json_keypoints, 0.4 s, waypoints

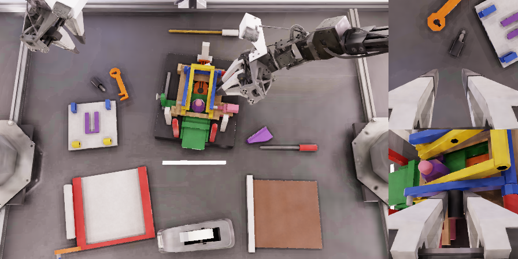R 160 -68 68, -21 81 -55, 86 -12 -50, 13. L 234 249 139, -20 -30 -93, -93 37 8, 22. Camera -161 14 798, 30 -2 -96, -1 -100 1
{"right": {"points": [185.1, -165.0, 134.2, 145.7, -66.2, 76.2, 174.4, -70.2, 59.5]}, "left": {"points": [258.7, 285.0, 250.9, 215.1, 256.7, 140.8, 253.8, 241.2, 137.4]}}

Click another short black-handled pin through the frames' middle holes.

{"right": {"points": [185.2, -164.9, 134.3, 151.3, -67.0, 72.9, 168.8, -69.4, 62.7]}, "left": {"points": [277.3, 306.2, 192.8, 221.7, 280.6, 87.5, 252.9, 252.6, 86.2]}}
